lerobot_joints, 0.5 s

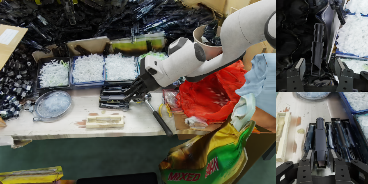R joints -2 66 36 -82 -143 205 28, 509 -13 47, 9 76 -65, 99 -11 1, 28. L joints -19 52 -5 -45 8 106 15, 768 191 262, 17 1 -99, -98 -12 -17, 50. Camera -124 -13 727, 69 -4 -72, -8 -100 -2
{"right_j1.pos": -2.2, "right_j2.pos": 65.8, "right_j3.pos": 36.0, "right_j4.pos": -82.4, "right_j5.pos": -142.9, "right_j6.pos": 205.1, "right_j7.pos": 28.3, "right_grip.pos": 33, "left_j1.pos": -19.1, "left_j2.pos": 52.2, "left_j3.pos": -4.9, "left_j4.pos": -45.3, "left_j5.pos": 8.0, "left_j6.pos": 106.3, "left_j7.pos": 14.5, "left_grip.pos": 59}

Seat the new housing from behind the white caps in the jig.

{"right_j1.pos": -2.7, "right_j2.pos": 64.7, "right_j3.pos": 36.4, "right_j4.pos": -83.5, "right_j5.pos": -142.8, "right_j6.pos": 205.1, "right_j7.pos": 28.7, "right_grip.pos": 33, "left_j1.pos": -19.3, "left_j2.pos": 57.2, "left_j3.pos": -5.1, "left_j4.pos": -38.7, "left_j5.pos": 8.0, "left_j6.pos": 104.8, "left_j7.pos": 16.8, "left_grip.pos": 52}
